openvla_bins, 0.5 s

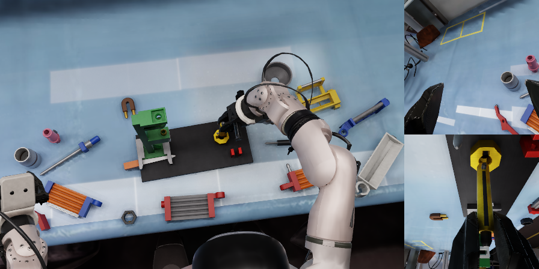R 45 -20 892, -49 32 81, 16 95 -28, 14. L -357 85 710, -53 -57 63, 81 -14 57, 82. Camera 952, 0 -28 -96

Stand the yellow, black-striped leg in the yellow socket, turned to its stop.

129 128 129 128 129 127 0 128 128 128 128 128 128 254
